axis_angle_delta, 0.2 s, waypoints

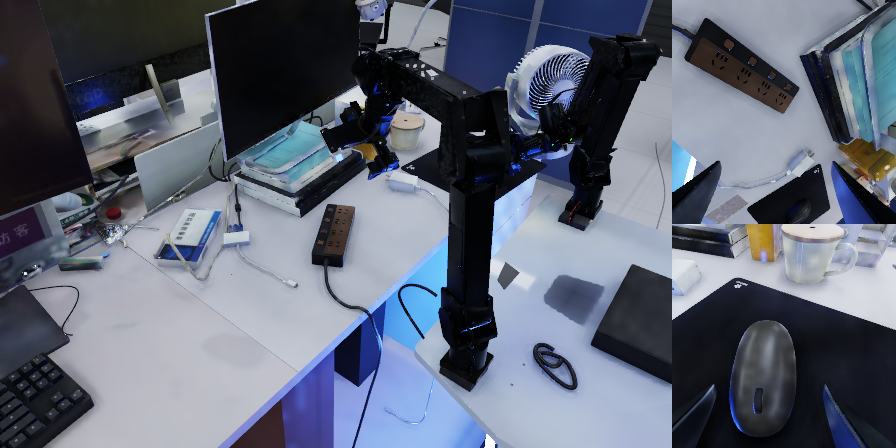R 269 -354 32, 83 29 -47, 34 -94 1, 87. L 360 119 203, 36 -14 -92, 83 -40 39, 87. Camera -193 900 742, 50 -63 -59, -78 -63 1

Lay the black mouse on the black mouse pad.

right position: -2.0 -0.2 4.8; rotation: 0.65 0.20 0.73 2.0; gripper: 8.8
left position: 0.0 0.0 0.0; rotation: 0.59 0.69 0.41 0.1; gripper: 8.8
